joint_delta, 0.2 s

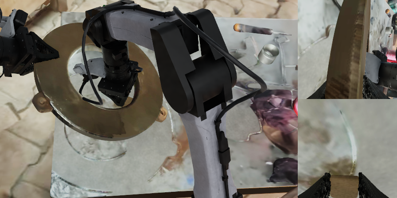R joints 28 125 92 -66 4 -38, 332 -68 16, -11 -15 -98, 91 -41 -4, 32. L joints 0 99 59 -19 49 -25, 377 98 116, 32 -77 -56, 1 -58 81, 31. Camera -119 2 719, 53 -16 -83, -9 -99 14

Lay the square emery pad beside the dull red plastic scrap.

R500496503501504501495 L500498516556500523469
